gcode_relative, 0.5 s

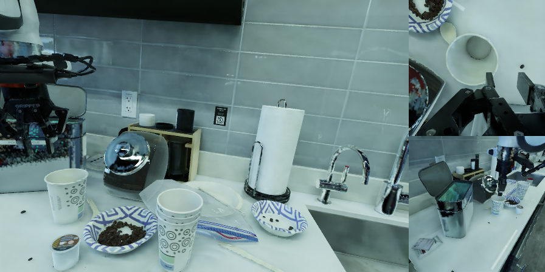R 445 241 179, 11 -6 -99, -81 57 -13, 35. Camera 267 -289 341, 84 50 -20, 53 -84 11

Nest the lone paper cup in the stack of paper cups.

G91 G1 X-0.4 Y-0.1 Z-0.6 A0.0 B0.0 C0.0 S34.4
